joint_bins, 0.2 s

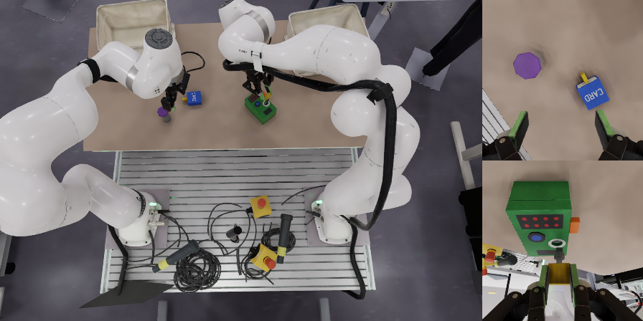R joints 9 24 35 -94 -11 79 8, 397 -117 108, -44 -37 -82, 65 -76 0, 30. L joints -35 -21 4 -142 8 121 -101, 376 211 123, 6 6 -100, 93 -38 3, 81. Camera -141 -26 1069, 28 0 -96, -1 -100 -1

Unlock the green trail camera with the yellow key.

128 128 127 127 130 129 128 0 128 128 128 128 128 128 128 255
